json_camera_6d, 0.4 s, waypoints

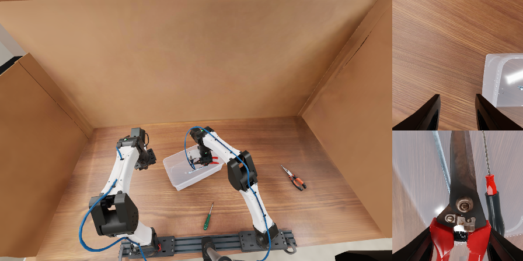R 52 178 924, 6 65 75, -19 -73 65, 49. L -241 173 808, 1 49 87, 88 -41 22, 36. Camera 900, -3 -62 -78
{"right": {"position": [0.052, 0.178, 0.924], "rotation": [-0.979, 0.183, -0.085, -0.194, -0.734, 0.651], "gripper": 0.049}, "left": {"position": [-0.241, 0.173, 0.808], "rotation": [-0.466, -0.769, 0.438, 0.885, -0.413, 0.216], "gripper": 0.036}}

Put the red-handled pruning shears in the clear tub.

{"right": {"position": [0.043, 0.187, 0.930], "rotation": [-0.970, 0.213, -0.119, -0.240, -0.740, 0.628], "gripper": 0.008}, "left": {"position": [-0.241, 0.172, 0.808], "rotation": [-0.466, -0.770, 0.437, 0.885, -0.413, 0.216], "gripper": 0.036}}
